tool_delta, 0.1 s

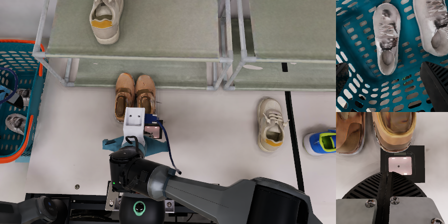R -73 669 129, -1 89 45, 100 2 -3, 0. L -497 707 183, -7 100 4, 46 0 89, 95. Camera 846, 0 96 29, 100 0 0

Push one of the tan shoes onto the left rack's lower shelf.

R504503502501500497500 L500500500500500500501
